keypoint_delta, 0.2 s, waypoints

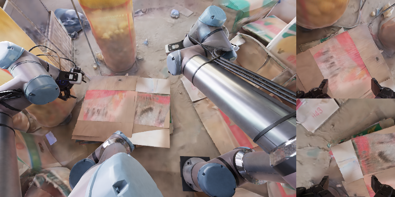R 130 541 447, -28 95 12, -42 -1 -91, 87. L -361 543 308, 11 98 19, 49 -22 84, 88. Camera 945, -1 91 42, 100 1 0

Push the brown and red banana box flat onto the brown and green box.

R510491498497500497500500505 L500500500498501496502499504
